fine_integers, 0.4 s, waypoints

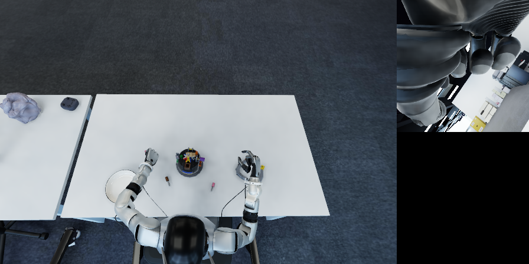R 350 -209 273, 47 87 14, 70 -47 54, 24, tips -40 76 128, -38 112 128, -32 75 77, -47 78 73, -57 81 60. L 385 259 45, 23 35 -91, 89 -45 5, 17, tips 14 81 130, 12 111 128, 14 81 76, 29 84 75, 42 84 66. Camera -6 -28 1121, 48 2 -88, 8 -100 2
35008,-20924,27347,-12495,-13578,-20654,2352,-4028,7558,12847,-3828,11218,12850,-3246,7537,7734,-4713,7780,7294,-5701,8071,5986,38495,25859,4520,-24697,-15301,-5814,1684,1433,8062,12969,1191,11102,12843,1389,8132,7635,2908,8379,7471,4238,8437,6618

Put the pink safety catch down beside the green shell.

32546,-12838,25941,-11397,-16271,-15119,2763,-4031,7572,12840,-3831,11179,12838,-3250,7536,7739,-4713,7780,7293,-5701,8071,5985,33514,17474,9746,-30562,-16114,-1514,0,1431,8051,12974,1191,11104,12844,1389,8132,7635,2907,8379,7471,4240,8435,6624
